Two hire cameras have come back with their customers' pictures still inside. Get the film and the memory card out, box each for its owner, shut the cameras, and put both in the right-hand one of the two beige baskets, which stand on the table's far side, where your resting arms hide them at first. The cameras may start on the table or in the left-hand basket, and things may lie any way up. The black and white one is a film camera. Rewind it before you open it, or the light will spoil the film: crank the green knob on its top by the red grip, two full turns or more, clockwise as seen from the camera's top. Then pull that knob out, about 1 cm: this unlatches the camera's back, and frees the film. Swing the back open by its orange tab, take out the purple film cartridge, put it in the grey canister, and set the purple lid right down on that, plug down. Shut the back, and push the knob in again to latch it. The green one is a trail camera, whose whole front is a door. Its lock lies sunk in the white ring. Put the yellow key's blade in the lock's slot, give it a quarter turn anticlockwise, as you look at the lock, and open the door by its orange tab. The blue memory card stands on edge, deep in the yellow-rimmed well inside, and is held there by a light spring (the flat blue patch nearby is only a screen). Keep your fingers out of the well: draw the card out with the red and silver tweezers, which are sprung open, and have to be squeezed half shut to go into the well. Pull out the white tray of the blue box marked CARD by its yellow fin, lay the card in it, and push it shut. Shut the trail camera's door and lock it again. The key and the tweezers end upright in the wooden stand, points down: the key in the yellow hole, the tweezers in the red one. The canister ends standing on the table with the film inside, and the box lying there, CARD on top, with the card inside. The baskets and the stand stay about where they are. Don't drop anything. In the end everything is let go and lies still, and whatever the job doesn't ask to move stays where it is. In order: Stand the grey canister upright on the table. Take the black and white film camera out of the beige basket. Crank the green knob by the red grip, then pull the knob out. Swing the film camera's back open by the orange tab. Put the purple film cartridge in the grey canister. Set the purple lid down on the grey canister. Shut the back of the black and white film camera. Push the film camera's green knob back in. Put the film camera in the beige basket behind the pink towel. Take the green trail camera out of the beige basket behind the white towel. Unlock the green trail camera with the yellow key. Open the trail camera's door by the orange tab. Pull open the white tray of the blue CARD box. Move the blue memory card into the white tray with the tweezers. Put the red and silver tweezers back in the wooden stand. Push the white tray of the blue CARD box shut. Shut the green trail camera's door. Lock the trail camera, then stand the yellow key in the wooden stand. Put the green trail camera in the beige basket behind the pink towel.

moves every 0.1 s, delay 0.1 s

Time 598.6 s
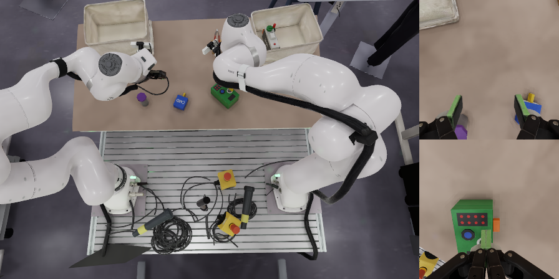C574 R519747391495600494572508569000e586637303 L441739393516590540599487490074e359643281

R503511503498500503500
R502509502498500503500
R502506501498500503500
R501506502
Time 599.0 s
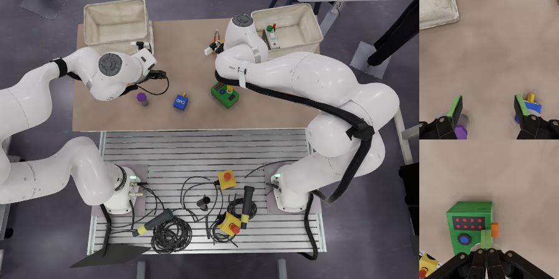C574 R519751392491599490572513568000e586637305 L441739393516590540599487490074e359643281

R501508501499499502500
R500508501498499502500
R501505501
R501502501
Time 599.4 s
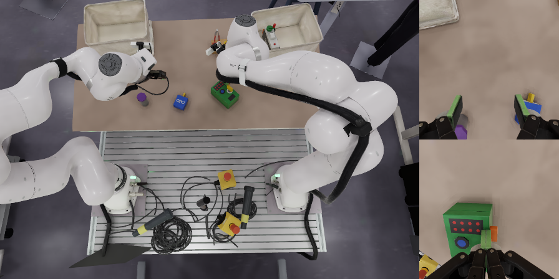C574 R520753392489599488571516568000e585637306 L441739393516590540599487490074e359643281

R501502501
R501502500
R501502500
R501502500
R501502500
R501502500
R501502500
R501502500
R501502500
R503490502
R504477503
R505465502501500499533
R504463498501500498533
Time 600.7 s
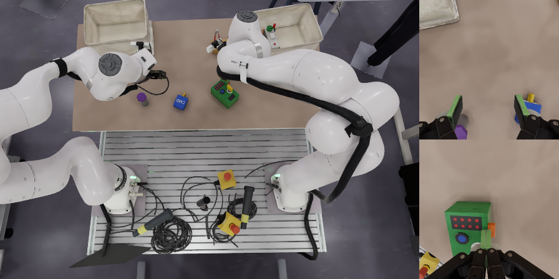C574 R520748393488599488571517568002e586637305 L441739393516590540599487490074e359643281

R504472490503500496529
R505477485505500494520
R506489476508500492511
R508499470508501491500
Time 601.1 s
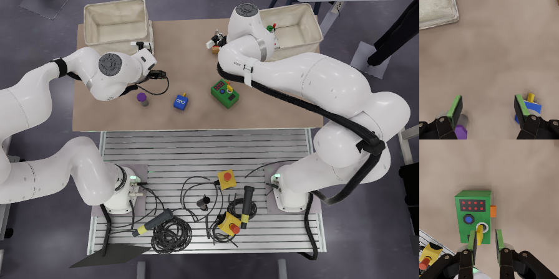C574 R522737389494600494572508569032e589635297 L441739393516590540599487490074e359643281

R506504481505501494500
R502501496502500498500
R501497505
R500499502
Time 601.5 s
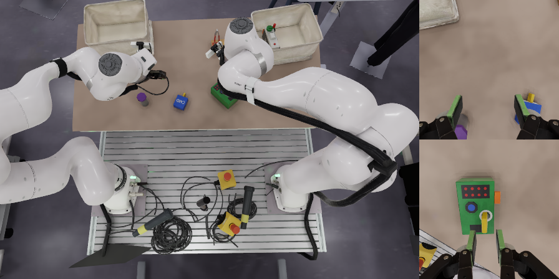C574 R524738383501600500572500569033e592635289 L441739393516590540599487490074e359643281

R500498499
R500498499
R500498499
R500498499
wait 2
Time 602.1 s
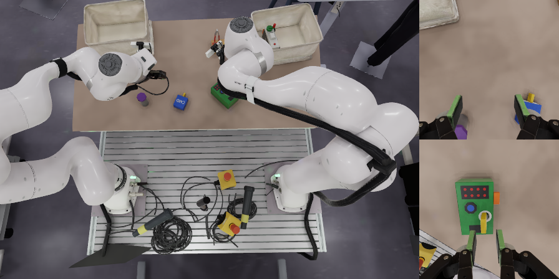C574 R524737383501600500572500569033e592635290 L441739393516590540599487490074e359643281

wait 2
R500508500
R500517500
R499523500
R499523501
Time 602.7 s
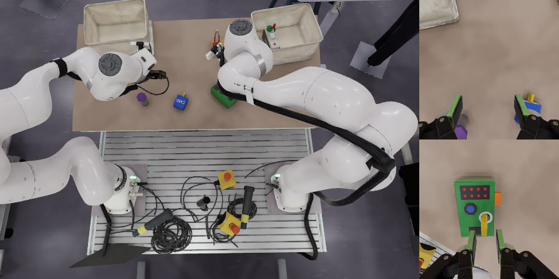C574 R524741383501600499572500569033e591635291 L441739393516590540599487490074e359643281

R500517501
R500515502
R500508502
R500503501
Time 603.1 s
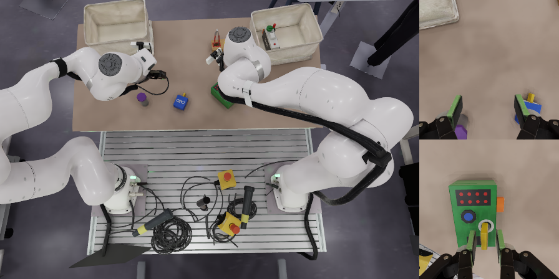C574 R524748383501600499572500569033e590635293 L441739393516590540599487490074e359643281

R500499501501501500467
R500499501501501500467
R500501500500500500471
R500501500500500500480
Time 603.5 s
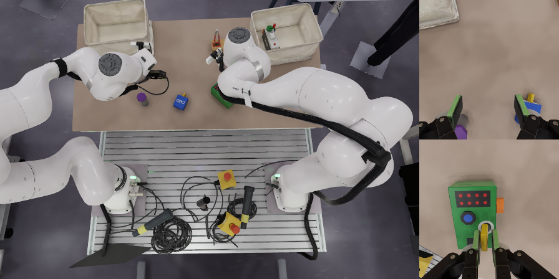C574 R524748383501600500573499569015e590635293 L441739393516590540599487490074e359643281

R500501501500500500491
R500501501500500500491
R500501501500507500491
R500501501500513500491
R500502500500515500491
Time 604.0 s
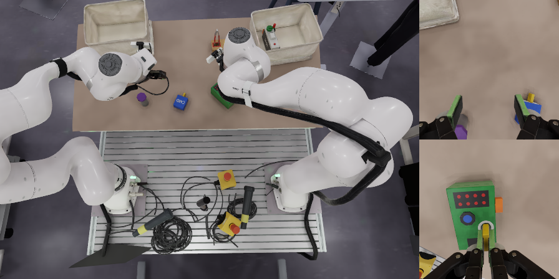C574 R524748383501600500577499564010e590635293 L441739393516590540599487490074e359643281

R500502501500515500491
R501502501500519500491
R501502501500522500491
R501502501500526500491
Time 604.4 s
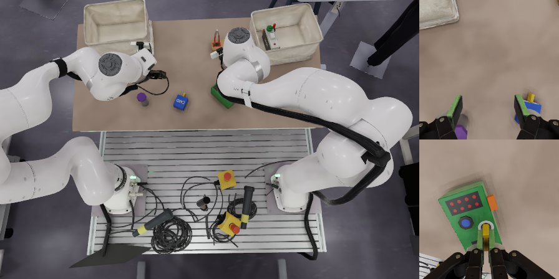C574 R524748383501600500591499541010e589635293 L441739393516590540599487490074e359643281

R500502500500529500491
R500502500500530500491
R500502500500531500491
R500502500500530500491
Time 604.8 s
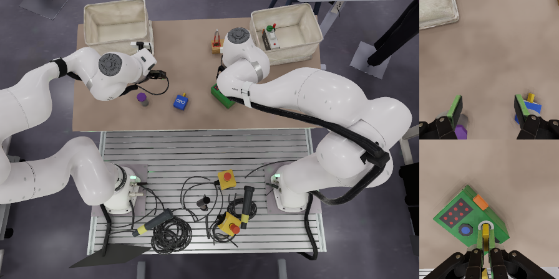C574 R524748383500600500600500499010e589635293 L441739393516590540599487490074e359643281

R500502500500530500491
R500502500499530500491
R501502500499530500491
R501502500499527500491
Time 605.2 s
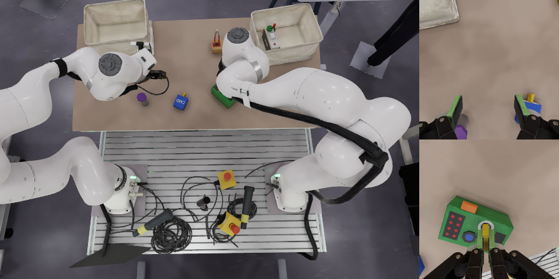C574 R524748383500600500589500455010e588635293 L441739393516590540599487490074e359643281

R501502500500524500491
R501502500500520500491
R500502500500517500491
R500502500500515500491
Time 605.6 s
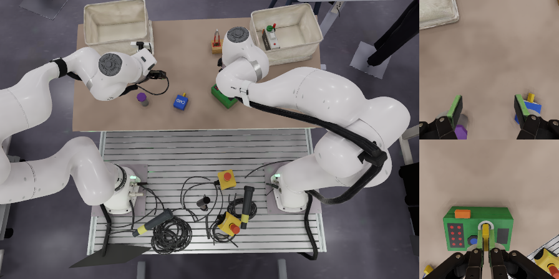C574 R524748383500600500569500428010e588635293 L441739393516590540599487490074e359643281

R500502500499515500491
R500502500499509500491
hold
hold
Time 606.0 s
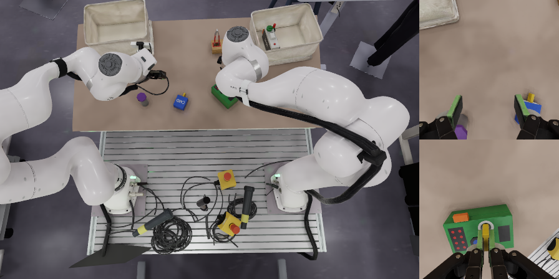C574 R524748383500600499556500417010e588635294 L441739393516590540599487490074e359643281

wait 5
R500502500500494500491
R500502500500487500491
R500491500500491500491
R500479500
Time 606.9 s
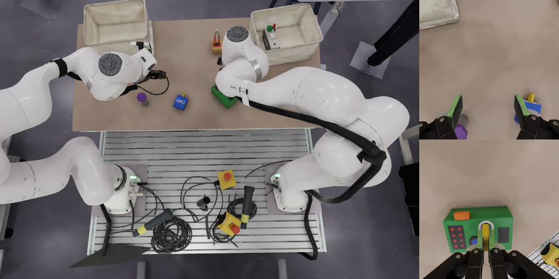C574 R524748383500600499565499424010e588635294 L441739393516590540599487490074e359643281

R501468513
R501466525500501500491
R502477547
R501484559500501500491
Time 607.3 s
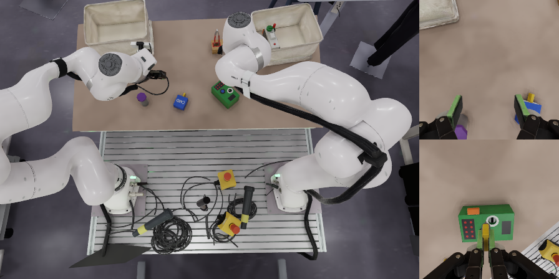C574 R524737390500600500565500424010e588636295 L441739393516590540599487490074e359643281

R500491565500502500491
R500495563
R499501562500501499491
R500506563
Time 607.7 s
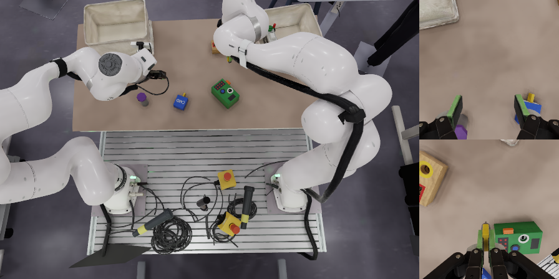C574 R523735416499600500563500422010e584641315 L441739393516590540599487490074e359643281

R501512559500502499491
R501515554
R500514542
R500511533
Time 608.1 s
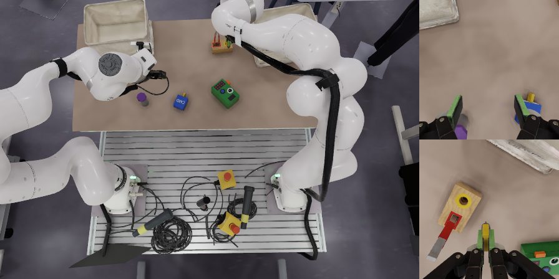C574 R523741439500600500561500421010e580651335 L441739393516590540599487490074e359643281

R500511527500501499491
R500513527
R500509518
R500501507
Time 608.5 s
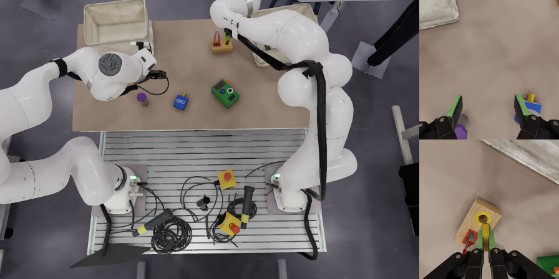C574 R522747450500600499560499420010e577660344 L441739393516590540599487490074e359643281

R500493498
R501495498
hold
hold
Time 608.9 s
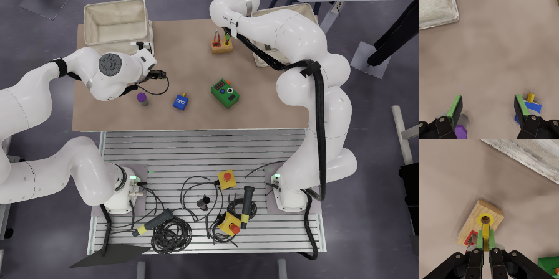C574 R522747450501600499560499420010e577661345 L441739393516590540599487490074e359643281

R500499502
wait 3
R499502501501501501491
R499505500
R499506499500502501491
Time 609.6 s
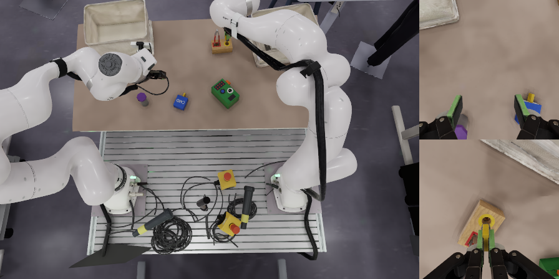C574 R522747450500600500560500420010e577661345 L441739393516590540599487490074e359643281

R500506499
R500505500
R499506500
R499506500
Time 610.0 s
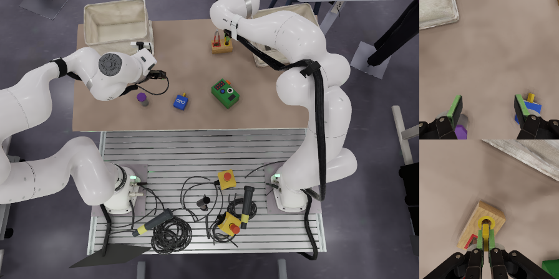C574 R522750450500600500559500419010e577661345 L441739393516590540599487490074e359643281

R500506500
R500506499
R500507500
R500506500
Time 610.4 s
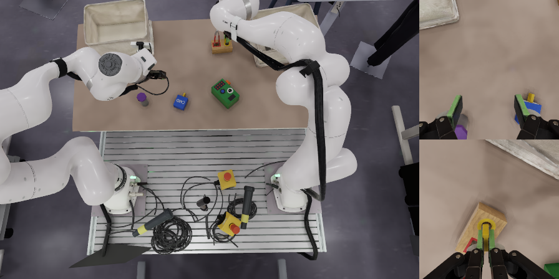C574 R522752450500600500559500419010e577662346 L441739393516590540599487490074e359643281

R500506500
R500506500
R500507500
R500506500
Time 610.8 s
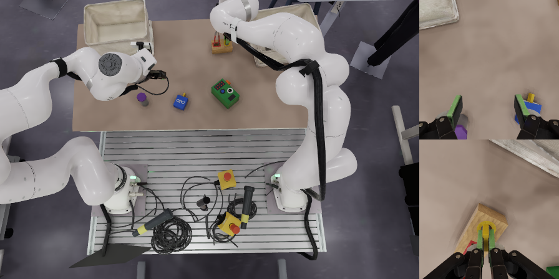C574 R522755450499600500559500419010e577662346 L441739393516590540599487490074e359643281

R501504500
R500500500
hold
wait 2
R500500500500500500524
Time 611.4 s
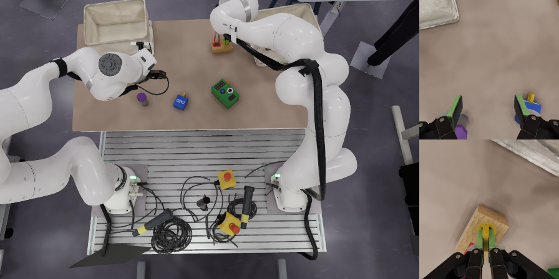C574 R522756450499600500559500419010e577662346 L441739393516590540599487490074e359643281

R500500500500500500524
R500500500500500500523
R500500500500500500514
R500484500
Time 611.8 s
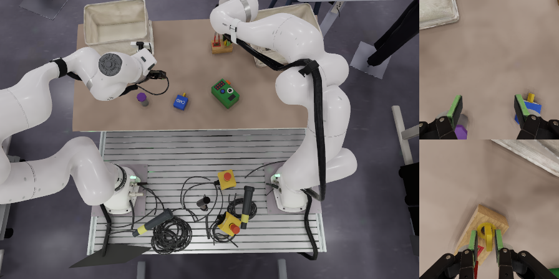C574 R522756450499600500559500419031e577662346 L441739393516590540599487490074e359643281

R500469500
R500451495500496500540
R500447491500491501540
R499443485501485502540
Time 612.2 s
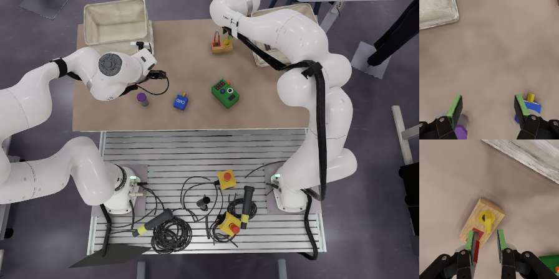C574 R522742450499600501562501422041e578659343 L441739393516590540599487490074e359643281

R500440480502481502537
R499448466503473502528
R498459455504467502519
R498491446505465502509
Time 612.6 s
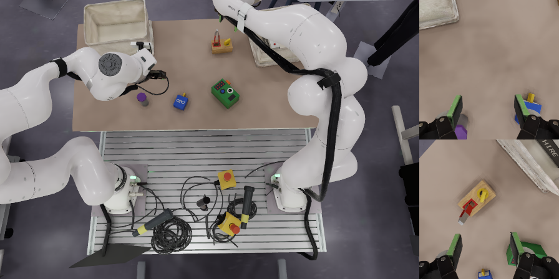C574 R521718440496600505585506447078e582649331 L441739393516590540599487490074e359643281

R498512443506465502500
R499536443506468501500
R499541447507471501500
R498544450507473500500
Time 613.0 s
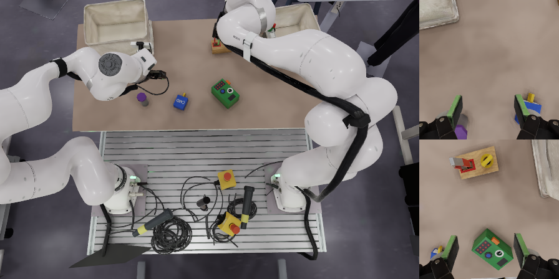C574 R521724417492599510599509495082e586638308 L441739393516590540599487490074e359643281

R498546452506474500500
R497545452506473500500
R497544452507472500500
R498534459507477500500
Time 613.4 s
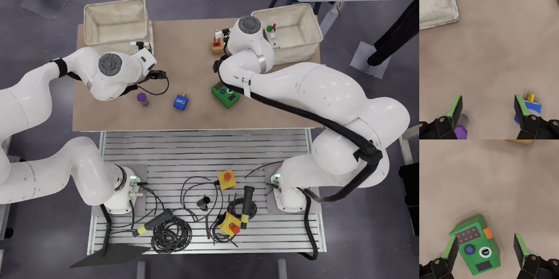C574 R520742397488598514593507536082e587635293 L441739393516590540599487490074e359643281

R499524466506481500500
R499513473505482499500
R499511473505482499500
R500505484503490500500
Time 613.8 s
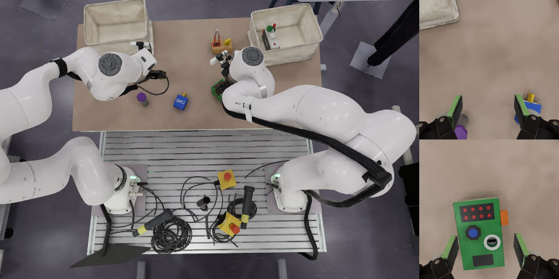C574 R520752383484597518578501563082e589635284 L441739393516590540599487490074e359643281

R501501495
R500499503
hold
hold
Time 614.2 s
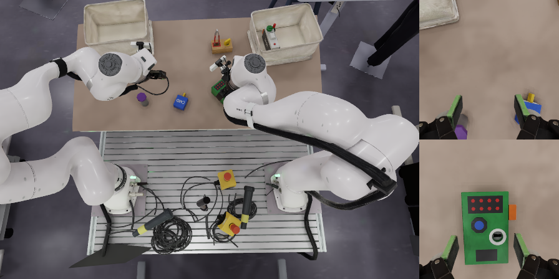C574 R520753381483597519575500567082e590635282 L441739393516590540599487490074e359643281

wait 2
R499509501
R498518503
R497524506
R497524507
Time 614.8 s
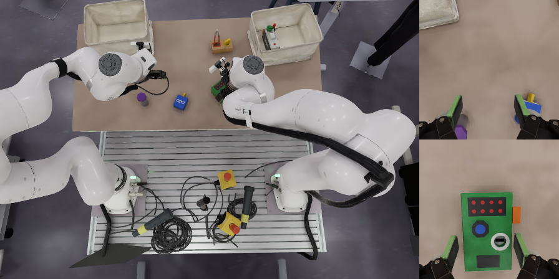C574 R520757381483597518574501567082e589635286 L441739393516590540599487490074e359643281

R497519505
R497515504
R499507503
R500502502
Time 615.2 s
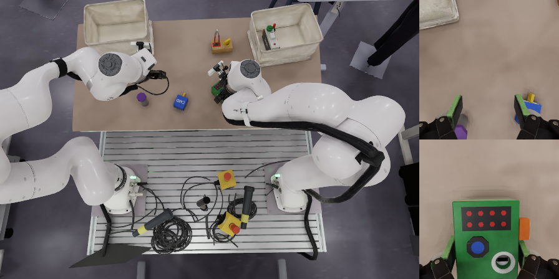C574 R518765383483597519574501567082e586635293 L441739393516590540599487490074e359643281

R500499501500501499460
R501499500500501499460
R501500500500500499460
R501500500500500500460
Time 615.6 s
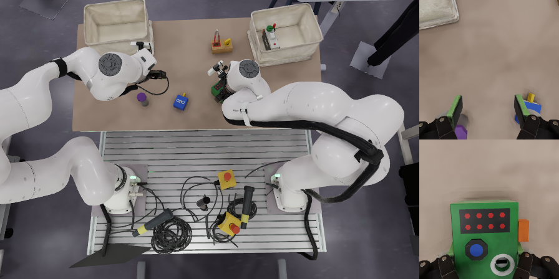C574 R518765383483597519575500566072e586636294 L441739393516590540599487490074e359643281

R501500500500500500460
R501500500500500500460
R501485501
R501470502
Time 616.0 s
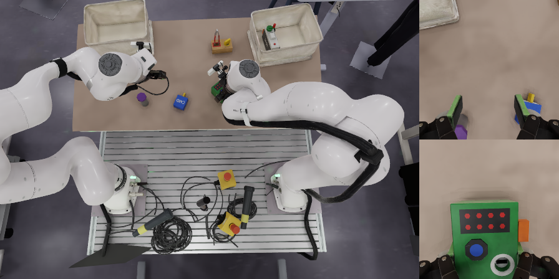C574 R518765383483597519575500566072e586635293 L441739393516590540599487490074e359643281

R500449511500504500490
R500443517500507500490
R505443525499508500490
R511444530499509499490
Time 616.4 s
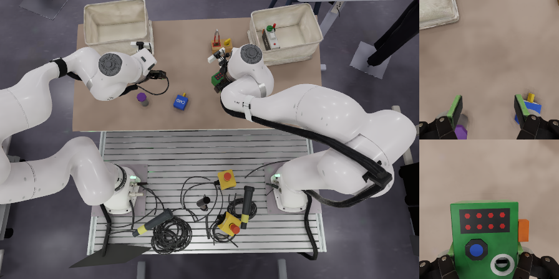C574 R519746388484597520579501561072e589635285 L441739393516590540599487490074e359643281

R517446533499510499490
R519448535499510499490
R525454537499510499490
R528457540499511499490
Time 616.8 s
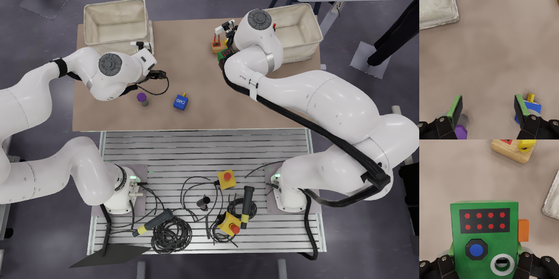C574 R525725401487597520587501549072e590635285 L441739393516590540599487490074e359643281

R533462542499511499490
R535466542500510499490
R539472543500511499490
R541477543500511499490
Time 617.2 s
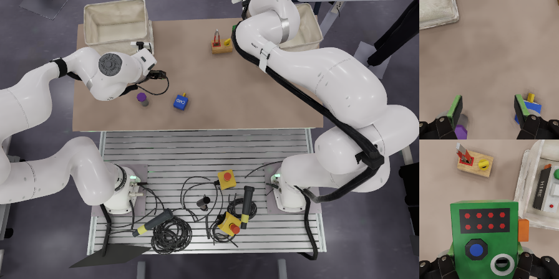C574 R539710419491597521594501535072e590635293 L441739393516590540599487490074e359643281

R545485542499511499490
R547489542500512499490
R548497540500512499490
R548500540501512499490
